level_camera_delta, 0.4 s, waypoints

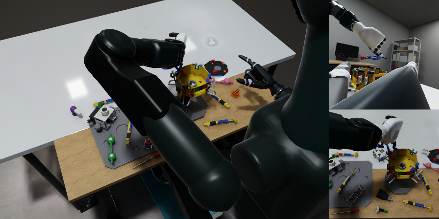R 269 675 745, -92 -36 16, 22 -13 97, 96, tips -20 14 210, -14 127 207, -28 67 143, -46 80 131, -69 89 130. L 2 641 781, -42 68 60, 85 6 52, 9, tips 9 79 216, 3 110 212, 16 73 153, 34 84 140, 58 94 142. Camera 901, 0 78 63, 100 0 0

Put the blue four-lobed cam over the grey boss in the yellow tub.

R500500500500500500500 L572491506543525519491t500500500
